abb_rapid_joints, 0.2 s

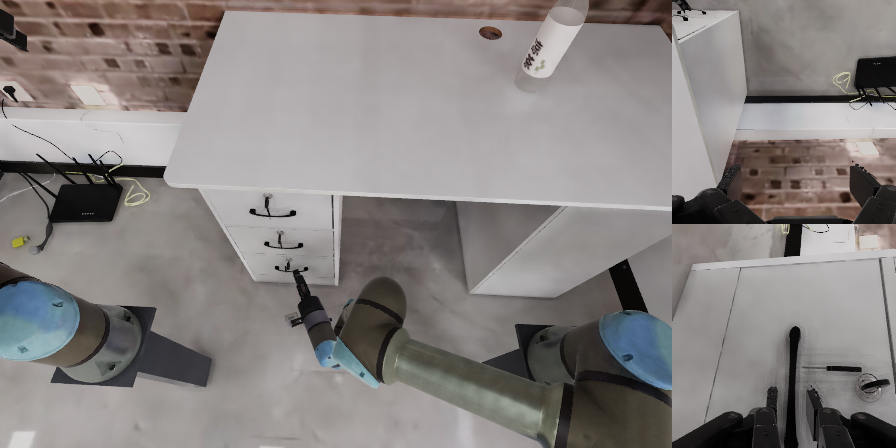R joints 156 26 52 -242 -129 102, 308 139 -562, 87 43 -22, 20 9 98, 26. L joints 72 -127 111 -103 -81 -16, 373 540 228, 48 1 -87, -2 100 1, 88. Camera -112 -15 560, 49 2 -87, 5 -100 0
T_ROB_R: MoveAbsJ [156.0,26.1,52.5,-242.0,-128.9,101.6], vmax, fine, tool0;
T_ROB_R: g_MoveTo 25.6;
T_ROB_L: MoveAbsJ [72.3,-126.7,111.5,-102.9,-81.1,-15.6], vmax, fine, tool0;
T_ROB_L: g_MoveTo 87.6;

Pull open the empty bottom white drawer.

T_ROB_R: MoveAbsJ [155.4,26.5,51.1,-240.9,-128.4,101.3], vmax, fine, tool0;
T_ROB_R: g_MoveTo 13.9;
